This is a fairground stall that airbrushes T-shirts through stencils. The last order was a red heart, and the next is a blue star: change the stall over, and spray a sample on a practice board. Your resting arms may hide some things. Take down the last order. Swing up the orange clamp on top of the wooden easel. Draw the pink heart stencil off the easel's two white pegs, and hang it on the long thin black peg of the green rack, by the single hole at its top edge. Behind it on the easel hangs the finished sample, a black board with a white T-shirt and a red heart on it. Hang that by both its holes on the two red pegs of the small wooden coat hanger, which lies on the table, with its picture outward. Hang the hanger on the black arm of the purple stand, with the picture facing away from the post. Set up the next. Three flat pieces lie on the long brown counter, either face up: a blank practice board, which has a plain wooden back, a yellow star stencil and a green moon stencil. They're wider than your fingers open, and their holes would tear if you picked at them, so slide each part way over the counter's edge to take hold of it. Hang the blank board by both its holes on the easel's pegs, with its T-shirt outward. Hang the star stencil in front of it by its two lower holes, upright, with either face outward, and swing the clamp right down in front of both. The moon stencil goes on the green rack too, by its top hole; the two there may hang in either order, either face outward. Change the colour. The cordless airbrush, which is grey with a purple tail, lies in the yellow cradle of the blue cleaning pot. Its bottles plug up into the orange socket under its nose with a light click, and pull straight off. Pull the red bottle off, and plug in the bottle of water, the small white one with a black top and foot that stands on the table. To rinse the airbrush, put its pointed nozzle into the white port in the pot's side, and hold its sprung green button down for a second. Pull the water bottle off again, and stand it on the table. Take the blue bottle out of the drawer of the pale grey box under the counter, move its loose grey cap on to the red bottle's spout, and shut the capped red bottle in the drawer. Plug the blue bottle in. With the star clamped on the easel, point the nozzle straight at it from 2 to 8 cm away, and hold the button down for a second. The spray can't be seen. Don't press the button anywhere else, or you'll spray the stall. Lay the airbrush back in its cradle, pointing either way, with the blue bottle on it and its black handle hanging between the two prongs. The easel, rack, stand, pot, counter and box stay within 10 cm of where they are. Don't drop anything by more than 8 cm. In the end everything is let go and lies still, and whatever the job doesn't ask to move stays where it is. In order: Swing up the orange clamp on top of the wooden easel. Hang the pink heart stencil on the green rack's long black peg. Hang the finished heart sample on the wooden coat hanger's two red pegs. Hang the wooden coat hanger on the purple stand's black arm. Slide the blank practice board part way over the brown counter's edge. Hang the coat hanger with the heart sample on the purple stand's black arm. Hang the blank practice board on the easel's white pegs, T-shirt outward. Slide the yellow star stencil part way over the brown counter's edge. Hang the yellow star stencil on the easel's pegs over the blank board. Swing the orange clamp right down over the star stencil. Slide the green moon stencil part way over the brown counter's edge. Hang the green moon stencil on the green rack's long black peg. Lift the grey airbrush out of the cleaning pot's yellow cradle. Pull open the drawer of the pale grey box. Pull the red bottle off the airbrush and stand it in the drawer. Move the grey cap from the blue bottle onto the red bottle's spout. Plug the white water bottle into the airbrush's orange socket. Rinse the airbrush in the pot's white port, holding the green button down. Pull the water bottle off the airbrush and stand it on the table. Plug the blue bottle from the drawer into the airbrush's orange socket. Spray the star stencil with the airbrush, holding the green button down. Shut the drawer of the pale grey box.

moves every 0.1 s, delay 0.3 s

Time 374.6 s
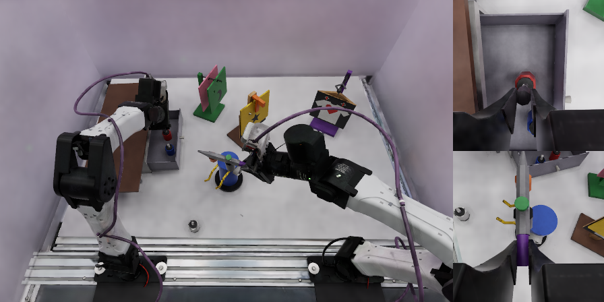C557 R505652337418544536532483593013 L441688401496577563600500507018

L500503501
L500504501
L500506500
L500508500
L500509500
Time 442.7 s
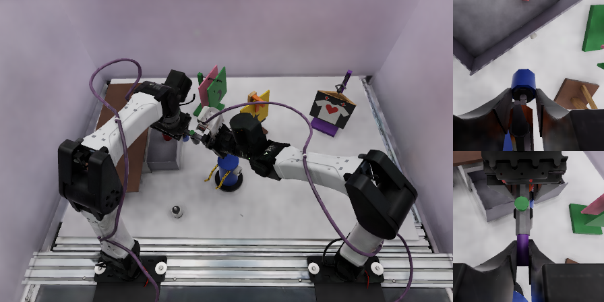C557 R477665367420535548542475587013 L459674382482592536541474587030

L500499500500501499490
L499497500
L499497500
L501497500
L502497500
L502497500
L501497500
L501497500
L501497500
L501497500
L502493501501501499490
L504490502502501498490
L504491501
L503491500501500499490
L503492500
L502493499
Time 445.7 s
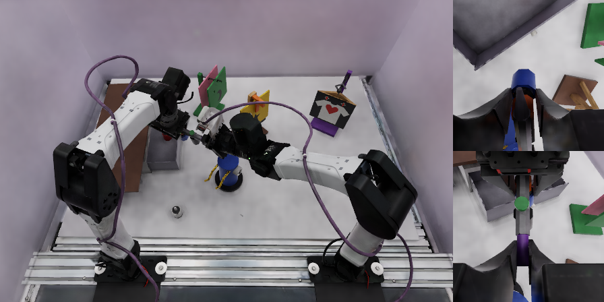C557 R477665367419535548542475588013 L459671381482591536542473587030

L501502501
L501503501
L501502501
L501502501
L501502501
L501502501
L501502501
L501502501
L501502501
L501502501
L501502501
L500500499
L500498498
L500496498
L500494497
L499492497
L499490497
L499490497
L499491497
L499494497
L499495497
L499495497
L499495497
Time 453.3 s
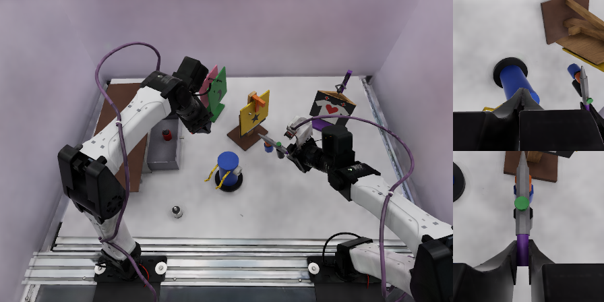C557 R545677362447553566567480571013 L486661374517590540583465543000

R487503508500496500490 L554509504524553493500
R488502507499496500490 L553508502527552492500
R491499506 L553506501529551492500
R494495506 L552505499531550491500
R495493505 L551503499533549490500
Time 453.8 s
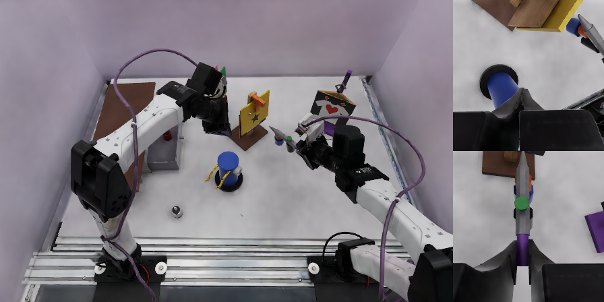C557 R550675364451550571571476566013 L503663372547581537589457482000

R495495505 L549500497535548489500
R495496504 L548497496537547488500
R496498502 L547492493539546487500
R497499500 L546488491540545485500
L544485489541542484500
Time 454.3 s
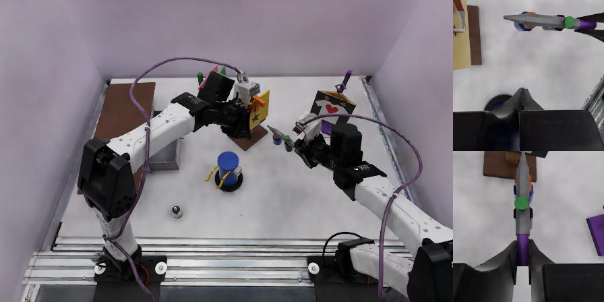C557 R549675365450550571571476567013 L518664368571565527560465428000

L541483487541540483500
L533487488532531486500
L526489489524524489500
L518494493515516493500
L511500496509510495500
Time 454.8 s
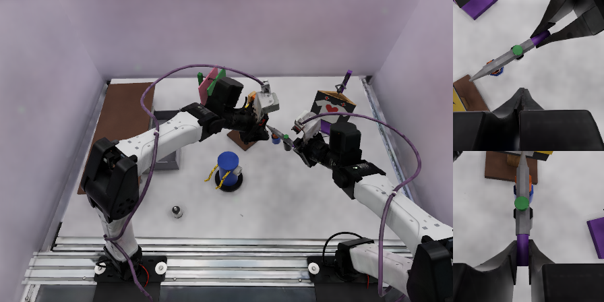C557 R548675366449550570570477567013 L530660363588546513516496401000

L508503498505507496500
L507503499503506497500
L506504498502505497500
L506505498502505497500
L505505499502504498500
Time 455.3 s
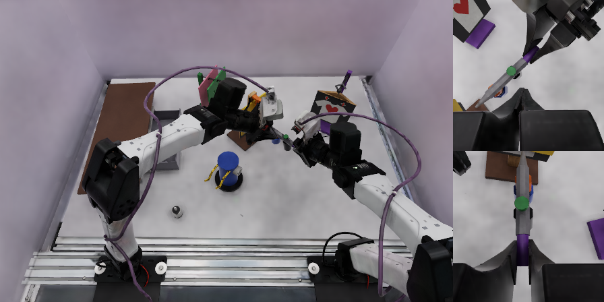C557 R548674366449550570570476568013 L534657361592539507503510401000

L504504499501503498500
L502503499
hold
hold
hold
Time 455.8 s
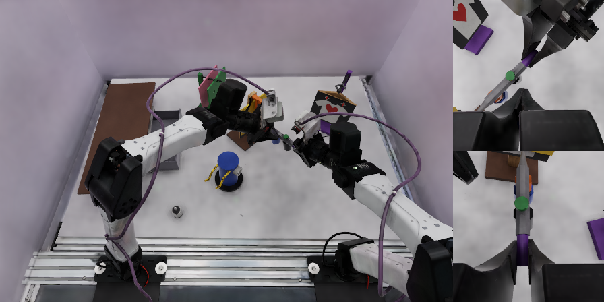C557 R548674366449550570570476568013 L536658361593537504499512401000

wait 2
L501495509498497502500
L504488518496495503500
L512483521497496502500
L517479520499497501500
L511485511
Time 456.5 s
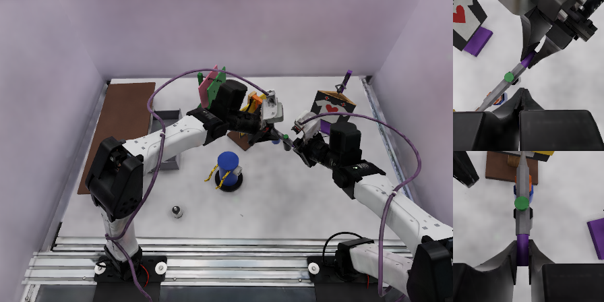C557 R548674366449550570570476568013 L536658361593536503498512401000

L507499507499498501500
L505509503
L504510504
L505511504
L504512505
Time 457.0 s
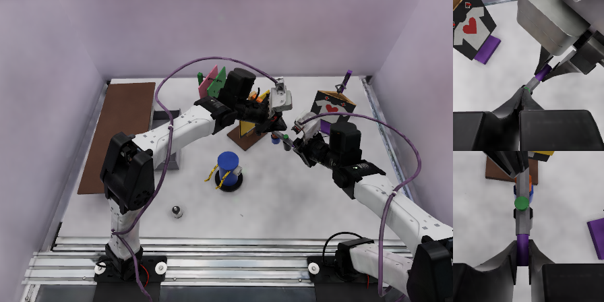C557 R548674366449550570570476568013 L541654366593536503498512401000

L503511504
L503511504
L503511505
L502507505
L502508505
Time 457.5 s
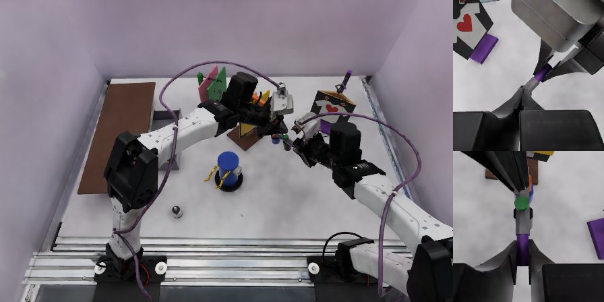C557 R548674366449550570570476568013 L542658366593536502498512401000

L501509504
L501507504
L501506504
L501503504
L501502504
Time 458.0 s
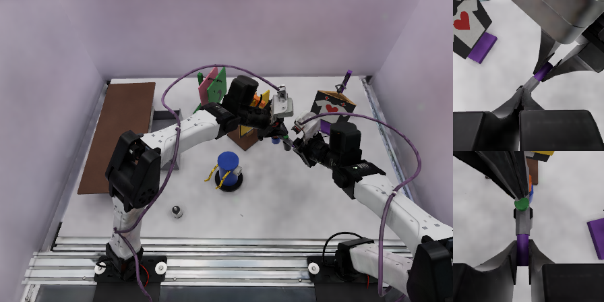C557 R548674366449550570570476568013 L543661366593536502498512401000

L501502504499497501500
L500502503
L500502503
L500499502
L500498501
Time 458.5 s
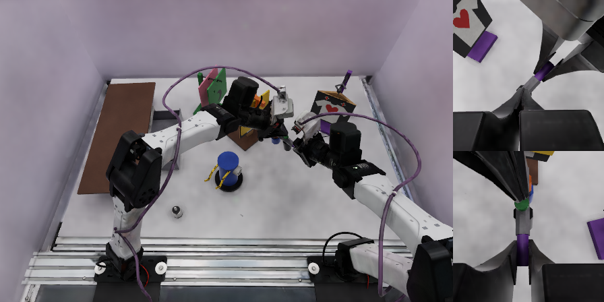C557 R548674366449550570570476568013 L543662367593536503499512401000

L500498500
L500497500
L500497500
L500497500
L500497500
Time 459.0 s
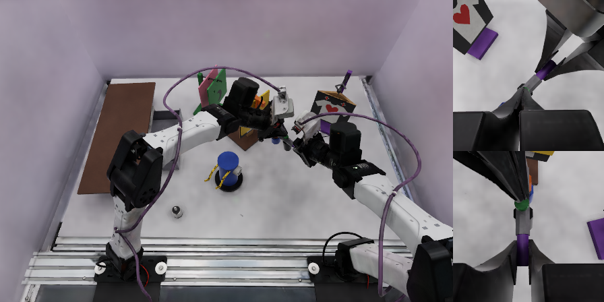C557 R548674366449550570570476568013 L543663367593537504500511401000

L500498500
L500498500
L500498500
L500498500
L500498500
L500498500
L500498500
L500498500
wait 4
L501502499
L502503499500501499500
L502505500
L503507500
L503509501
L503511501
L503512501
L503513500
L502512499
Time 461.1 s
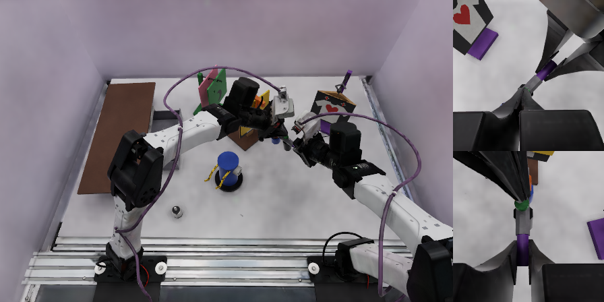C557 R548674366449550570570476568013 L544663368593537504500511401000

L502512499
L501512498
L501512497
L500512497
L500511497
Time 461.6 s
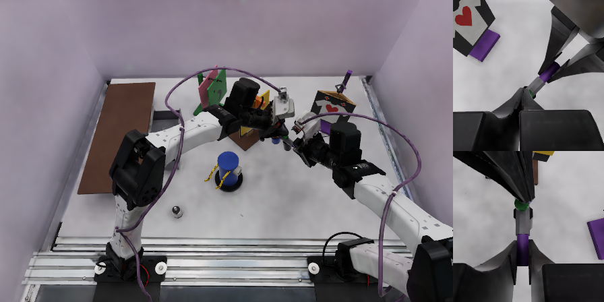C557 R548674366449550570570476568013 L544663368593536505500512401000

L500511497
L500509498
L500507499
R500498501 L500506499
R499498501 L499505499
